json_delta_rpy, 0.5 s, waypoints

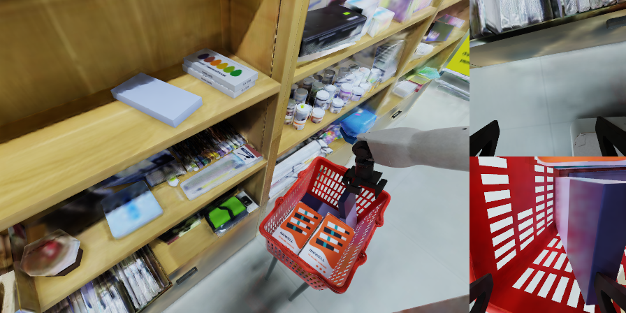R 296 -655 -399, -38 -5 -92, 89 24 -38, 90. L 313 280 -546, 49 7 -87, -7 -99 -12, 83. Base. Head -34 50. Camera 182 17 373, 53 -36 -77, -56 -83 0

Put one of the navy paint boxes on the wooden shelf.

{"right": {"position": {"x": -16.6, "y": 3.9, "z": -2.0}, "rotation": {"roll": 0.2, "pitch": 1.5, "yaw": 0.1}}, "left": {"position": {"x": 1.0, "y": 0.5, "z": 0.1}, "rotation": {"roll": -0.4, "pitch": -0.4, "yaw": 0.0}}, "head": {"pan": 0.0, "tilt": 0.1}}
